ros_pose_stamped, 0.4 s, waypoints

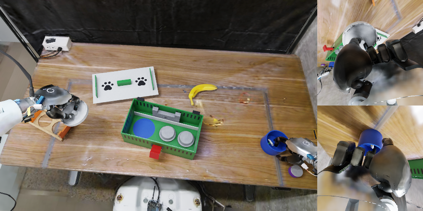R 417 -510 60, 11 25 -96, -99 2 -11, 34, tips -29 -139 240, -27 -183 241, -7 -144 142, 13 -146 137, 32 -150 128. L 473 331 249, -3 -17 -98, 98 -18 0, 13, tips -30 157 228, -32 179 230, -12 153 144, 5 159 133, 24 162 123. Camera 111 -8 1038, 46 2 -89, 5 -100 0
right_pose: {position: {x: 0.4171, y: -0.5096, z: 0.0603}, orientation: {x: -0.698, y: 0.702, z: 0.050, w: 0.128}}
right_gripper: {position: 0.0337}
right_thumb: {thumb_x: -0.0291, thumb_y: -0.1392, thumb_z: 0.2397}
right_index: {index_x: -0.0274, index_y: -0.1834, index_z: 0.2408}
right_middle: {middle_x: -0.0075, middle_y: -0.1442, middle_z: 0.1421}
right_ring: {ring_x: 0.0127, ring_y: -0.1458, ring_z: 0.1372}
right_little: {little_x: 0.0321, little_y: -0.1496, little_z: 0.1279}
left_pose: {position: {x: 0.4726, y: 0.3310, z: 0.2492}, orientation: {x: 0.766, y: 0.637, z: -0.066, w: 0.056}}
left_gripper: {position: 0.0130}
left_thumb: {thumb_x: -0.0297, thumb_y: 0.1570, thumb_z: 0.2283}
left_index: {index_x: -0.0316, index_y: 0.1793, index_z: 0.2298}
left_middle: {middle_x: -0.0123, middle_y: 0.1527, middle_z: 0.1443}
left_ring: {ring_x: 0.0053, ring_y: 0.1586, ring_z: 0.1331}
left_little: {little_x: 0.0240, little_y: 0.1623, little_z: 0.1228}

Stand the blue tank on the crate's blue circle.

right_pose: {position: {x: 0.4169, y: -0.5090, z: 0.0486}, orientation: {x: -0.696, y: 0.704, z: 0.052, w: 0.131}}
right_gripper: {position: 0.0321}
right_thumb: {thumb_x: -0.0293, thumb_y: -0.1387, thumb_z: 0.2398}
right_index: {index_x: -0.0272, index_y: -0.1828, index_z: 0.2407}
left_gripper: {position: 0.0000}
left_thumb: {thumb_x: -0.0298, thumb_y: 0.1568, thumb_z: 0.2285}
